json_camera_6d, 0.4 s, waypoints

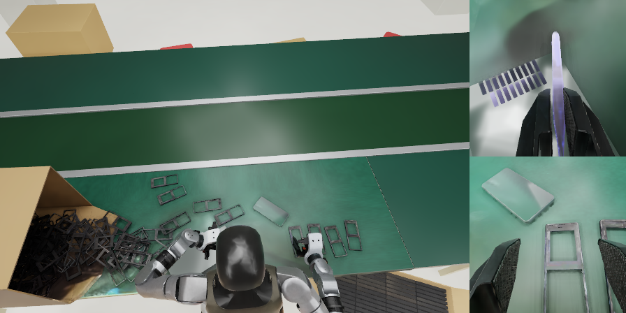R 257 312 1031, -16 -41 90, 99 -3 16, 62. L -44 355 1064, 76 35 55, 9 78 -62, 8. Camera 1117, -1 -57 -82
{"right": {"position": [0.257, 0.312, 1.031], "rotation": [0.034, -0.912, -0.408, 0.987, -0.033, 0.157], "gripper": 0.062}, "left": {"position": [-0.044, 0.355, 1.064], "rotation": [0.644, -0.521, -0.560, 0.089, 0.779, -0.621], "gripper": 0.008}}

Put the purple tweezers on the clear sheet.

{"right": {"position": [0.259, 0.313, 1.031], "rotation": [0.042, -0.912, -0.408, 0.987, -0.024, 0.156], "gripper": 0.063}, "left": {"position": [-0.127, 0.373, 1.050], "rotation": [0.586, -0.626, -0.515, 0.329, 0.764, -0.555], "gripper": 0.000}}
